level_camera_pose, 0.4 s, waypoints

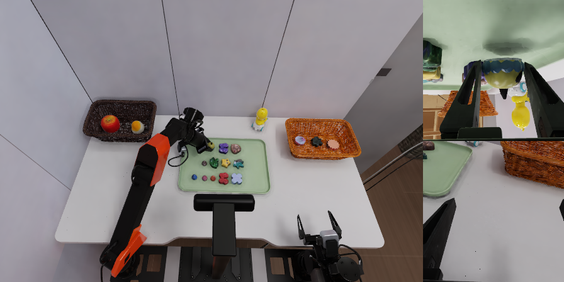R 353 775 232, -5 6 100, 98 -19 6, 94. L 6 871 568, 57 81 18, -29 0 96, 39. Camera 900, 1 83 56, 100 -2 0
R588694308495506600598481506094 L502718392557581518471500596039

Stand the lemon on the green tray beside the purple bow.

L502719392557580517471500596052
